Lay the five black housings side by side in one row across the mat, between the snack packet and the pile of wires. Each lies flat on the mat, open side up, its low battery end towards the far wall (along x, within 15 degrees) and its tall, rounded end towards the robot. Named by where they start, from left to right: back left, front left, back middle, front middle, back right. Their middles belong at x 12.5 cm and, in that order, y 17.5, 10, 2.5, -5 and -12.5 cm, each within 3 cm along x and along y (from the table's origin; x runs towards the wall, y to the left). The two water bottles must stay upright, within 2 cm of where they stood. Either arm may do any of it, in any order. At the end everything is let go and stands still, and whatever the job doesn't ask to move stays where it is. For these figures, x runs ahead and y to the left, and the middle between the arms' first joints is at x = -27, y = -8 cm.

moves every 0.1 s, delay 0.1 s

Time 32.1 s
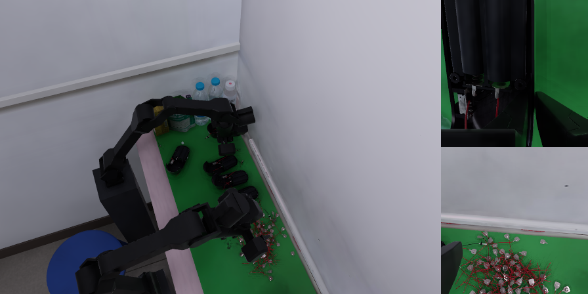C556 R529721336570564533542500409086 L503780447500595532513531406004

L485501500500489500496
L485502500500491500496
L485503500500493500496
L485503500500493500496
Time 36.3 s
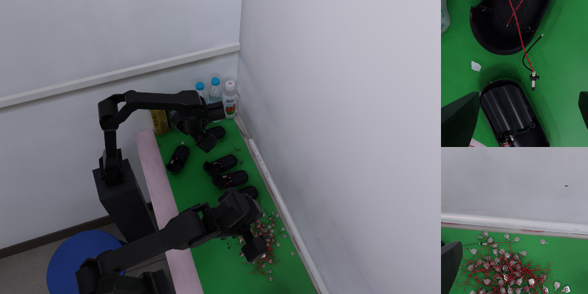C556 R529721336570564533542500409086 L475767433495599515576513436064

L471503481492475495500
L475503484493479496500
L481503487494484497500
L489502491496490498500
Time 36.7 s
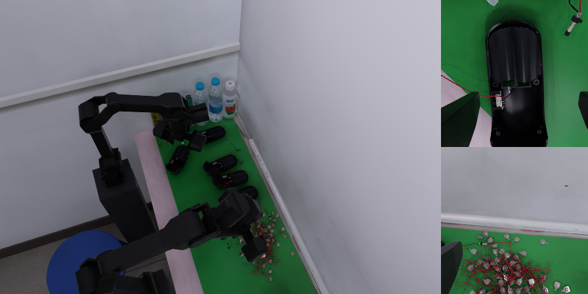C556 R529721336570564533542500409086 L465768426499600505592503461064

L496501497499496500500
hold
hold
hold
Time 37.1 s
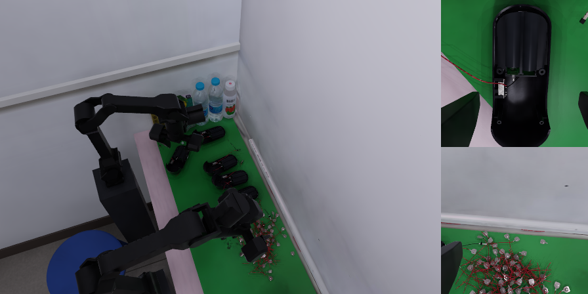C556 R529721336570564533542500409086 L463768424499600503595501469064

hold
L499506498499500499513
L498512498499500499513
L498515498500501500505
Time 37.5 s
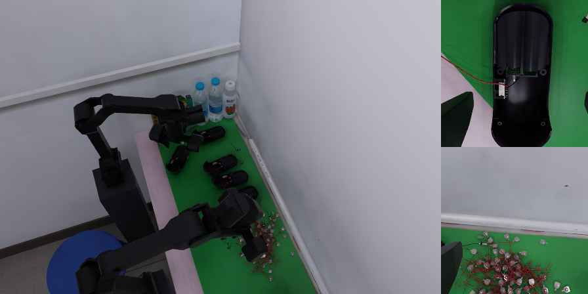C556 R529721336570564533542500409086 L462769424500600503595501469073

L498514497
L498514498
L498515499
L500515500
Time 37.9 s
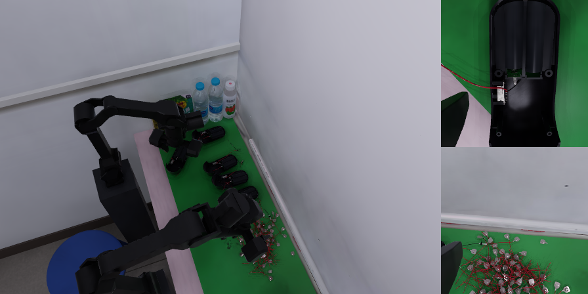C556 R529721336570564533542500409086 L461776422500600502595501468079

L500515500
L500515501
L500514501
L500513500
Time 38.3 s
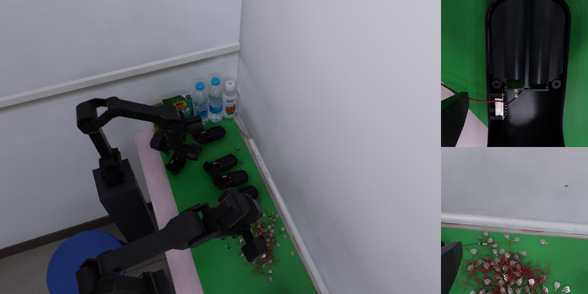C556 R529721336570564533542500409086 L461781423500600502595501468079

L500512500
L500511500
L500507500
L500504501
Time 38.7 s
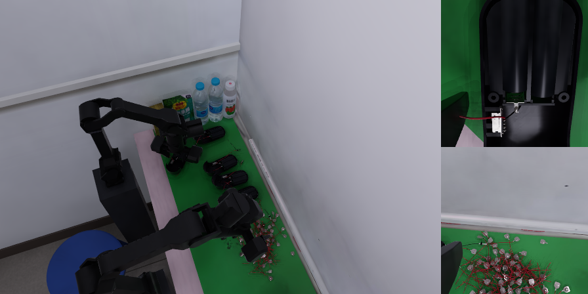C556 R529721336570564533542500409086 L461786423500600502595501468079

L500503501
L500503500500501500495
L499502500500500500495
L500501500500500500492
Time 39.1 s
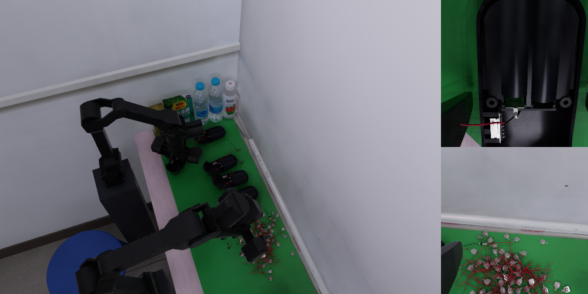C556 R529721336570564533542500409086 L461787423500600502595501468073

L500500501500500500492
L501499500500500499492
L501499500500500499492
L499494500500500500492
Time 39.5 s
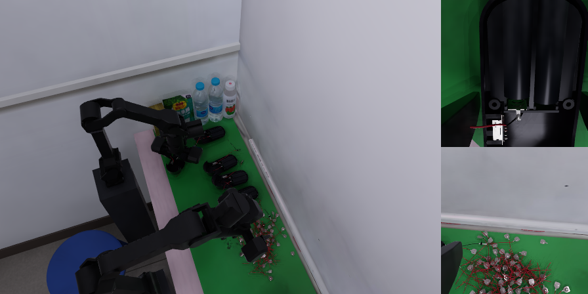C556 R529721336570564533542500409086 L461787423500600502595500468061

L499488500500500500492
L501484500500500500495
L500485500500500500495
L501486500500500500506
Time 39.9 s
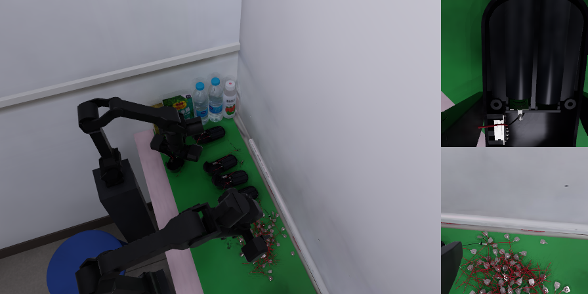C556 R529721336570564533542500409086 L461783423500600502595501468056

L500492500
L501497500
hold
hold
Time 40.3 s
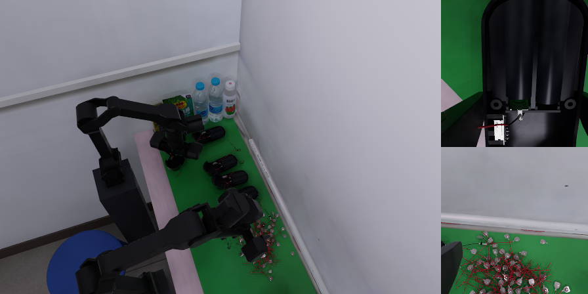C556 R529721336570564533542500409086 L461780423500600502595501468056

hold
L501494499
L502488497
L506488494
L507490491
L508491491
